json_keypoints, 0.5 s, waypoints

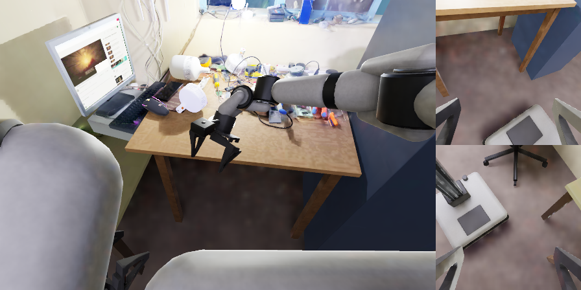R 437 93 170, -53 38 -76, 58 81 -1, 89. L 227 249 137, 66 -57 -49, -55 -81 21, 90. Base. Camera 64 61 617, 70 1 -72, 1 -100 0
{"right": {"points": [501.1, 48.0, 261.3, 405.6, 48.8, 170.5, 469.2, 137.4, 169.9]}, "left": {"points": [147.7, 317.3, 195.6, 196.9, 204.2, 148.8, 256.9, 293.0, 125.8]}, "base": [0.0, 0.0, 0.000]}

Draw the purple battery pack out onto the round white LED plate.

{"right": {"points": [501.0, 47.9, 261.1, 405.6, 48.8, 170.3, 469.1, 137.3, 169.7]}, "left": {"points": [147.6, 317.0, 195.4, 196.8, 204.0, 148.5, 256.7, 292.6, 125.6]}, "base": [24.6, 1.5, -0.001]}
